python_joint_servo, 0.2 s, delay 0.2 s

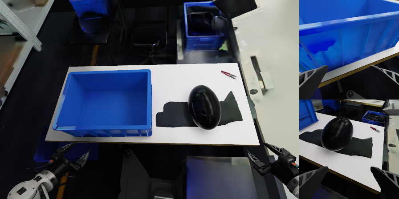R joints -127 -75 150 -123 6 29 73, 260 -405 161, 76 30 -58, 40 -92 4, 82. L joints 131 -76 -150 -122 -9 29 -72, 249 399 146, 74 -33 -58, -39 -92 2, 82. Camera 162 6 874, 43 8 -90, 3 -100 -8
right.servo_j([-2.224, -1.305, 2.618, -2.143, 0.103, 0.501, 1.273])
right.gripper.move(0.082)
left.servo_j([2.284, -1.326, -2.617, -2.131, -0.155, 0.505, -1.255])
left.gripper.move(0.082)

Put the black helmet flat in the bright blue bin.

right.servo_j([-2.194, -1.271, 2.567, -2.125, 0.070, 0.424, 1.248])
right.gripper.move(0.055)
left.servo_j([2.274, -1.347, -2.630, -2.234, -0.192, 0.518, -1.268])
